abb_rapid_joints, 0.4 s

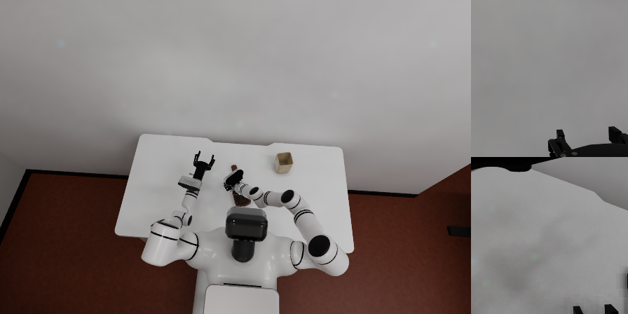R joints 70 125 -3 34 12 -12 -85, 424 87 42, 48 44 -76, 67 -74 0, 30. L joints -18 -119 -44 -28 128 60 9, 493 204 196, 98 -19 0, -19 -98 -8, 62. Camera -149 25 1437, 46 2 -89, 7 -100 1
T_ROB_R: MoveAbsJ [69.9,124.8,-2.7,33.8,11.7,-11.6,-84.7], vmax, fine, tool0;
T_ROB_R: g_MoveTo 30.1;
T_ROB_L: MoveAbsJ [-18.1,-118.8,-44.2,-28.0,128.1,59.5,9.1], vmax, fine, tool0;
T_ROB_L: g_MoveTo 62.0;

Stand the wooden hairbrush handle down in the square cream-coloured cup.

T_ROB_R: MoveAbsJ [62.5,118.7,1.6,47.8,0.6,-19.5,-83.6], vmax, fine, tool0;
T_ROB_R: g_MoveTo 29.9;
